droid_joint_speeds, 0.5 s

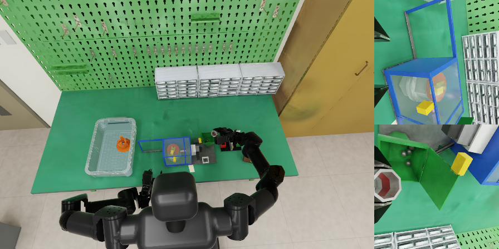R joints -39 -50 53 -66 7 -20 32, 594 -273 160, 56 53 -64, 74 3 67, 41. L joints -35 64 -97 -129 57 -9 58, 358 128 150, 85 -23 -47, -27 -96 0, 59. Camera -109 -39 1425, 53 -3 -85, -8 -100 -1

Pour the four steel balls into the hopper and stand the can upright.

[1.04, -0.59, -0.55, -0.90, -1.45, 0.55, -0.46, 0.77, 0.00, 0.00, 0.00, 0.00, 0.00, 0.00, 0.00, 0.43]
